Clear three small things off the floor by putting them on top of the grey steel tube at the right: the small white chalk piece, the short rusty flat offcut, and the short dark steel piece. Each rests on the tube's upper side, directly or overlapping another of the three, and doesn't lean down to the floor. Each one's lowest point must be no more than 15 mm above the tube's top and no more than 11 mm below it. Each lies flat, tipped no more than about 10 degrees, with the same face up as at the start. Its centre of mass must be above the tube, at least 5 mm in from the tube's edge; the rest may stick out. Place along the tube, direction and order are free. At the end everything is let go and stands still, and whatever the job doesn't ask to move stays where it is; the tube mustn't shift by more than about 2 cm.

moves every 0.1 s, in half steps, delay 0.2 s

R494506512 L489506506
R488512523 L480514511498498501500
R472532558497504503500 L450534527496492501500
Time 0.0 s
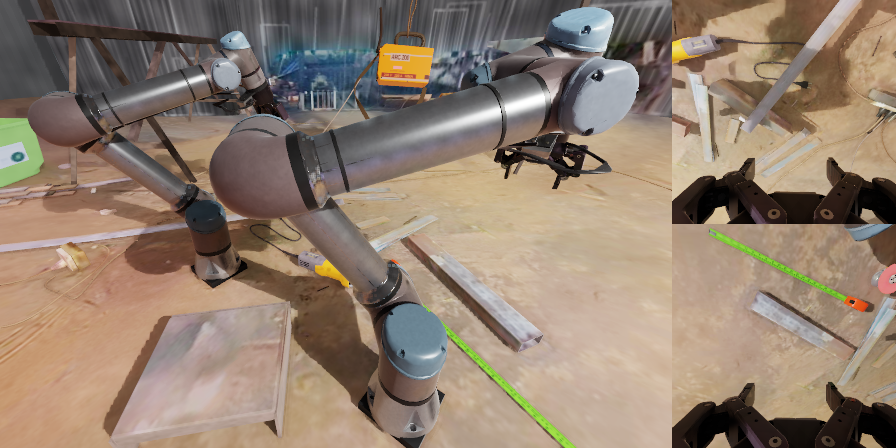C531 R606569402529589536422500563087 L446569535531588535425500566087

R458548588497506505500 L424552543493488501500
R440570626493510508500 L391576562488480502500
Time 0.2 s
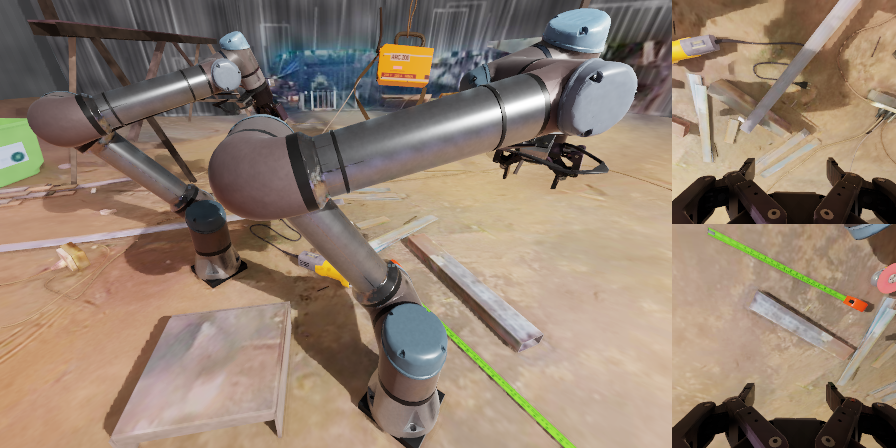C531 R605569403529589536422500563087 L445569535530589535425500566087

R424584654490512510500 L364592576485472504500
R413596676490514513495 L344606587481466505494
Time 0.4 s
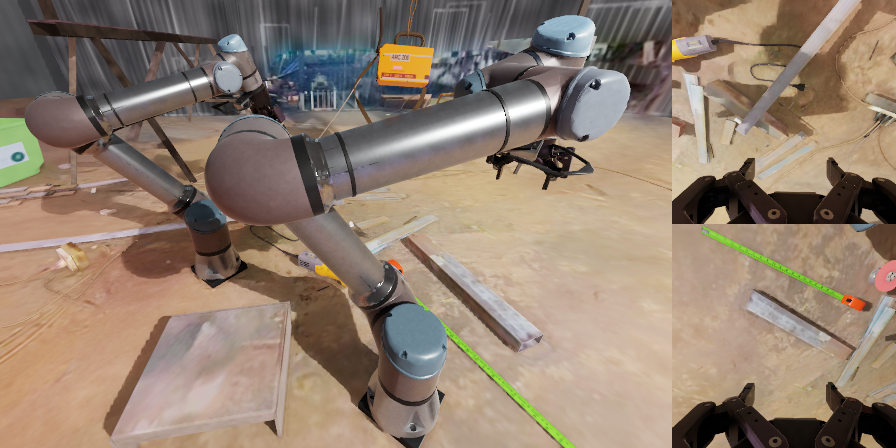C531 R603572408528589535423500563087 L441572538529589535423500564087

R406602686489516514495 L332612592479460506494
R401606693487518516493 L325616595477456506492
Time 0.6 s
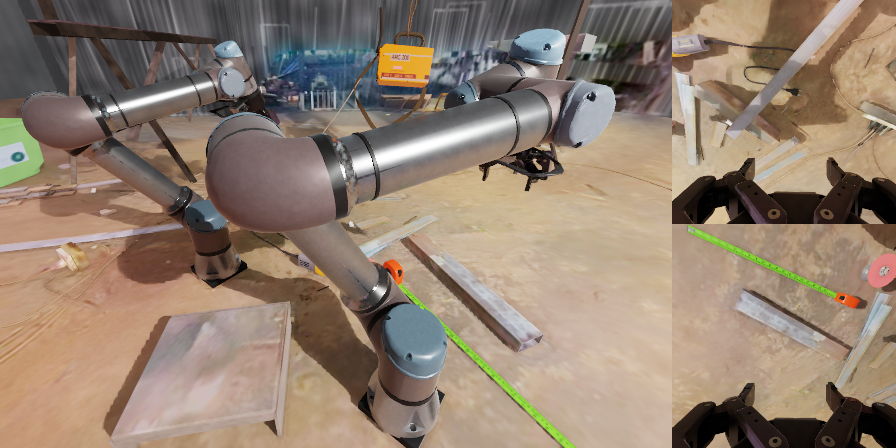C531 R599577416527591533424499565087 L433577542527590534420501560087

R400608694487520516490 L322618595474452506490
R399606697485522517495 L320620596474450506494
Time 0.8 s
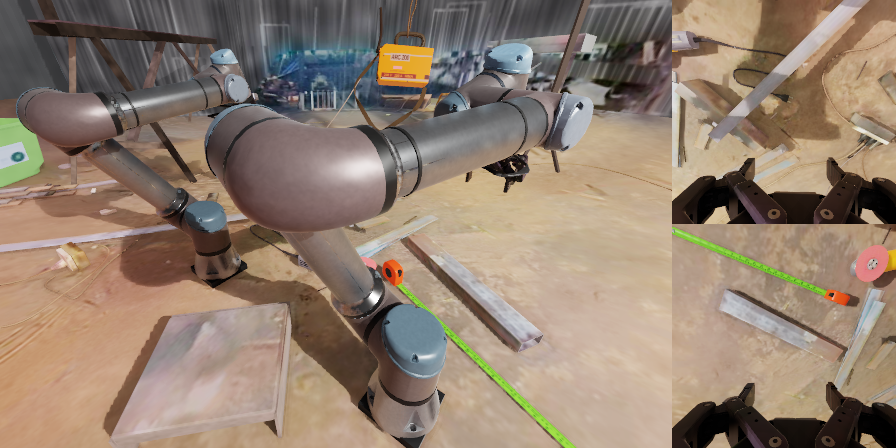C531 R593583427525592530426498568085 L423584548523592532415503553085

R398606698485522517495 L320622596472448507495
R398606698484524518495 L319622594472446507493
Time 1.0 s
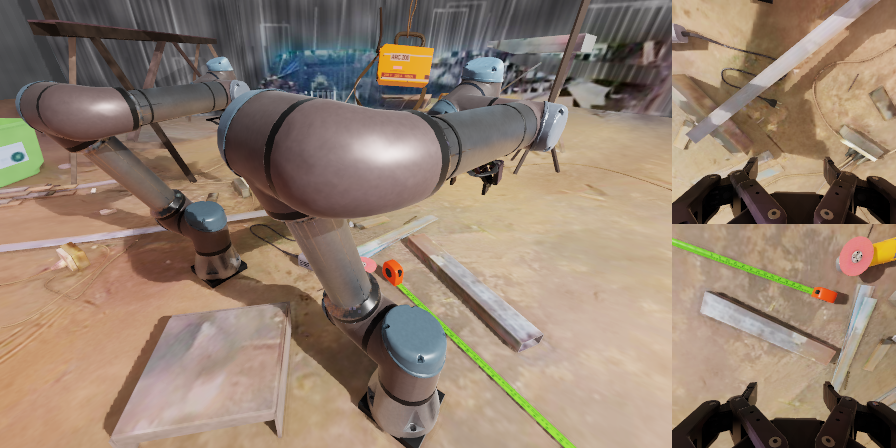C531 R588589439523594526429497571081 L413591554519594529411504544081

R398608698484524518500 L320620596471446505500
R398608698482524519495 L320618596471446505494
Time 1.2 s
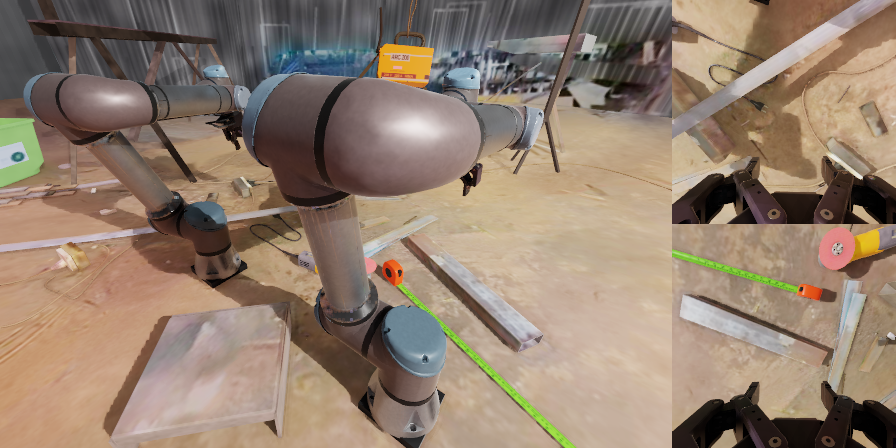C531 R582596451520595522433497574077 L402598559514596525406505534077

R399608697482524519495 L320618596471448505494
R399608697482522519494 L320620596472448507495
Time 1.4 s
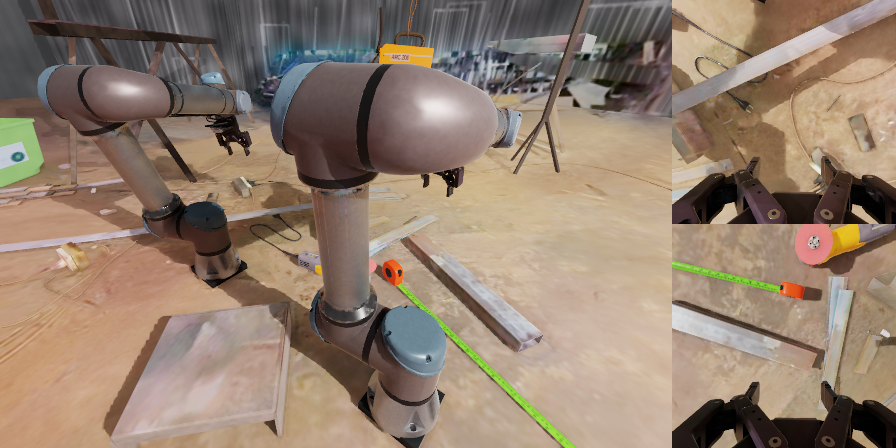C531 R576602462517597518437497577077 L391605565510597521403505523075

R399610697484522518495 L319620597474450506495
R399610697485522517500 L320622596477454506500
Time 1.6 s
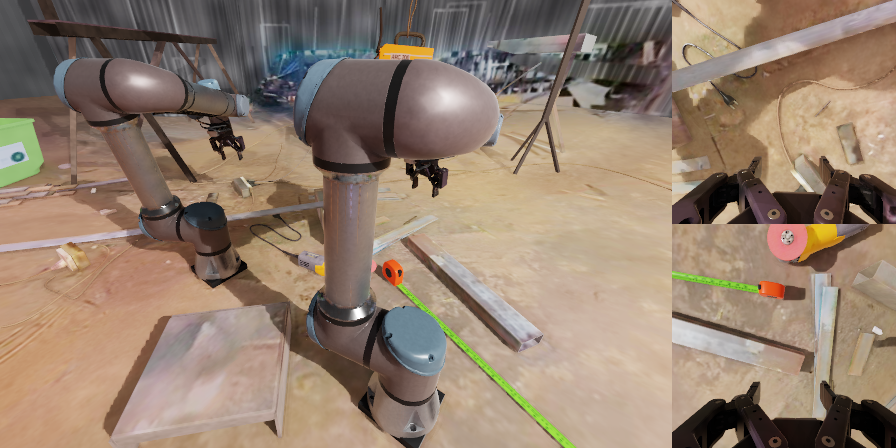C531 R570608474514598514441497580074 L381612571507599516401505512072

R397610697485520517500 L320624596477456506500
R398612695487520516500 L328634593481462505500
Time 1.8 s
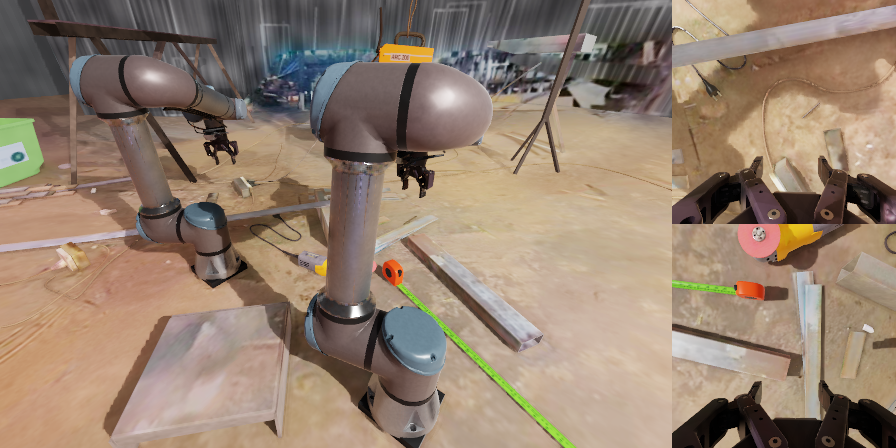C531 R563616489510599509445498584070 L367621578504600509400504498068

R398614695487518516500 L335644589484468505500
R401624690490516513500 L366652572488478504500
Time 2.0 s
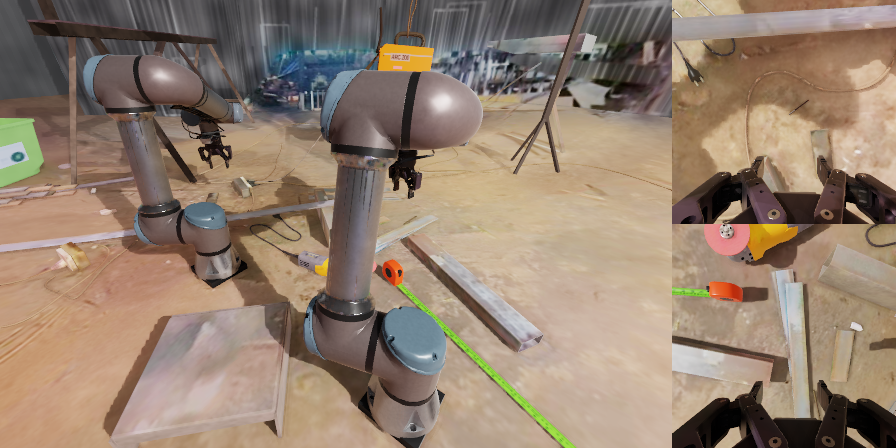C531 R558621498507600506448498586070 L359627583502600506400503492068

R405634685492512512500 L394656557493486503500
R420644652493508508500 L432632537496492501500
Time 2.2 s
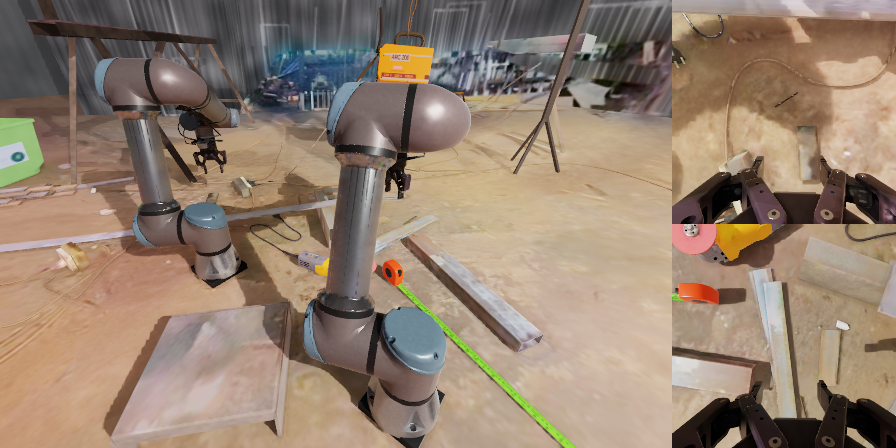C531 R552628510504600503452499588070 L350635588501600502401501484068

R436654621497506505500 L459608523
R457634581 L479572512
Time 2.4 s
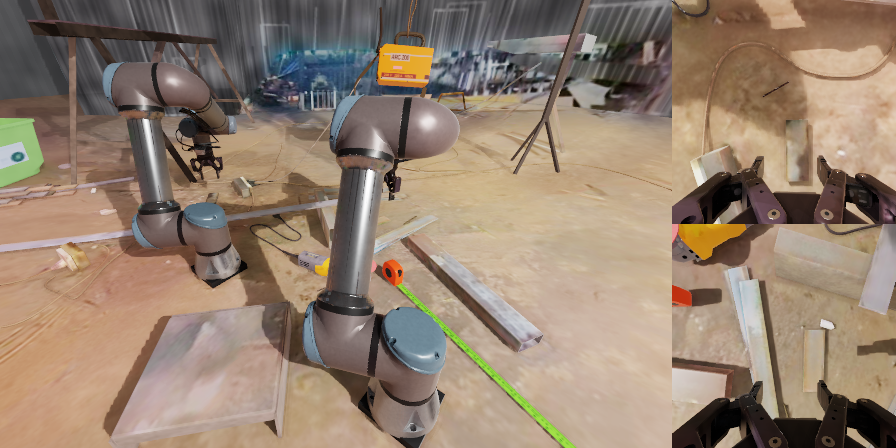C531 R547635521502600501454500589070 L343644592500600500402500481068

R473612550 L489544506
R486576527 L496526501
